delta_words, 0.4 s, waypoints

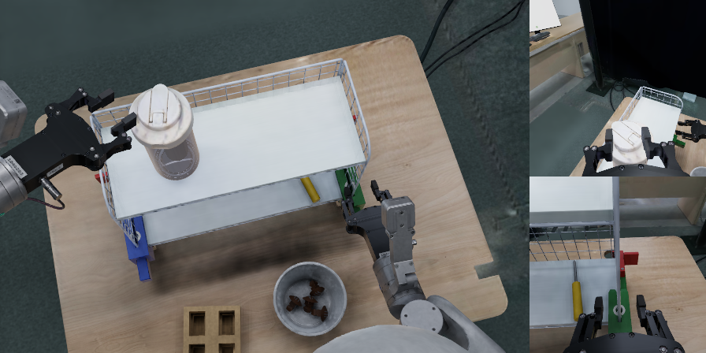R 164 1052 316, -23 34 91, 97 0 24, 40. L -176 701 309, 69 28 67, 70 0 -72, 35. Camera 1217, 0 95 31, 100 0 0

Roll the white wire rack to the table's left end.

R left 6 down 8 away 25 open 1 L down 1 tipaway 0
